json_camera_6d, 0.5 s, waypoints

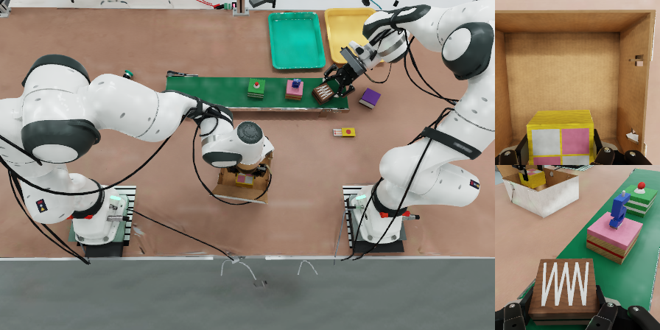R 327 -305 1198, -72 57 40, -50 -82 28, 67. L -7 38 1086, -3 35 94, 99 14 -2, 67. Camera 1124, 1 -33 -95
{"right": {"position": [0.327, -0.305, 1.198], "rotation": [-0.486, -0.002, -0.874, -0.500, -0.820, 0.280], "gripper": 0.067}, "left": {"position": [-0.007, 0.038, 1.086], "rotation": [0.140, -0.926, 0.351, 0.990, 0.143, -0.018], "gripper": 0.067}}

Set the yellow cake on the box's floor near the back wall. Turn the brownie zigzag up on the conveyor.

{"right": {"position": [0.328, -0.305, 1.196], "rotation": [-0.486, -0.002, -0.874, -0.499, -0.820, 0.280], "gripper": 0.052}, "left": {"position": [-0.005, 0.039, 1.090], "rotation": [0.142, -0.935, 0.324, 0.990, 0.139, -0.035], "gripper": 0.052}}
